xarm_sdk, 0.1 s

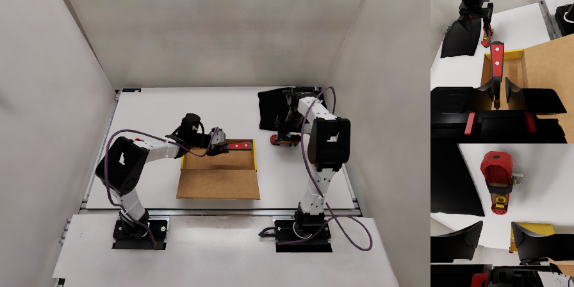R 410 -264 76, 11 0 -99, -98 14 -11, 69. L 305 -29 128, 8 -94 -32, -97 -1 -23, 24. Camera -209 2 946, 54 2 -84, 1 -100 -2
right.set_servo_cartesian([410.3, -264.2, 76.4, -173.7, 1.2, -98.1])
right.set_gripper_position(682)
left.set_servo_cartesian([304.9, -28.6, 128.2, -144.8, -66.8, -122.4])
left.set_gripper_position(239)

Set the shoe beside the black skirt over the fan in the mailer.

right.set_servo_cartesian([411.3, -266.6, 77.4, -173.5, 0.9, -97.9])
right.set_gripper_position(687)
left.set_servo_cartesian([292.9, -23.7, 107.3, -158.8, -66.7, -110.1])
left.set_gripper_position(0)
